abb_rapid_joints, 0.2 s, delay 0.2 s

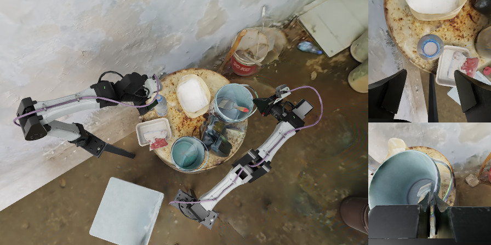R joints -16 153 143 -57 -73 -48, 562 -303 206, 36 90 -26, 85 -43 -32, 3. L joints -32 84 63 -31 3 3, 306 111 239, 50 -37 -78, -59 -81 0, 87. Camera 113 -195 1194, 19 12 -98, 51 -86 -1
T_ROB_R: MoveAbsJ [-15.5,153.3,142.8,-57.5,-73.5,-47.9], vmax, fine, tool0;
T_ROB_R: g_MoveTo 3.5;
T_ROB_L: MoveAbsJ [-32.2,83.6,63.2,-31.2,2.6,3.0], vmax, fine, tool0;
T_ROB_L: g_MoveTo 87.0;

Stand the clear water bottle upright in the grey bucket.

T_ROB_R: MoveAbsJ [-15.6,153.4,142.9,-57.1,-73.3,-47.9], vmax, fine, tool0;
T_ROB_R: g_MoveTo 2.5;
T_ROB_L: MoveAbsJ [-32.2,84.8,62.6,-29.4,2.7,3.0], vmax, fine, tool0;
